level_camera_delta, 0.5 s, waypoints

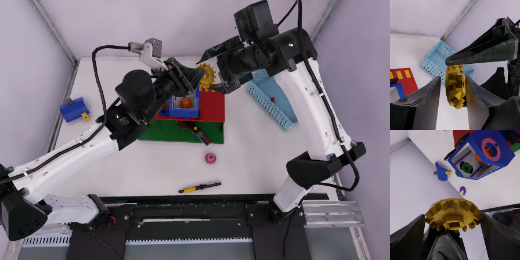R 41 469 423, -44 75 48, 42 65 -63, 69. L 6 457 421, 57 -5 82, 64 -61 -47, 28. Camera 837, 1 88 47, 100 -1 0

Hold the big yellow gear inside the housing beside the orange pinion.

R500500500500500500459 L500501500500499501472
